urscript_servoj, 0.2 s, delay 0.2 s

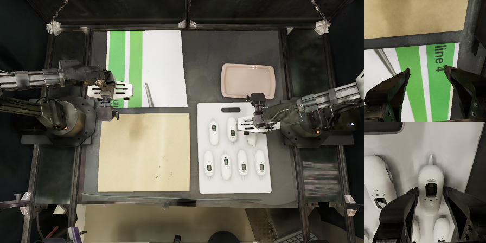R joints 7 -10 56 2 44 95, -37 -256 20, -2 -1 -100, 2 -100 1, 37. L joints 18 -20 47 0 63 107, 76 257 92, -1 -1 -100, 0 100 -1, 56. Camera -218 16 986, 22 0 -98, 0 -100 0
servoj([0.1214, -0.1709, 0.9796, 0.0412, 0.7652, 1.6508]) # right
rq_move(110) # right
servoj([0.3061, -0.3554, 0.8184, 0.0074, 1.0927, 1.8694]) # left
rq_move(39) # left

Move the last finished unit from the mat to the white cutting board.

servoj([0.1217, -0.2827, 0.9134, 0.0363, 0.9434, 1.6671]) # right
rq_move(54) # right
rq_move(36) # left
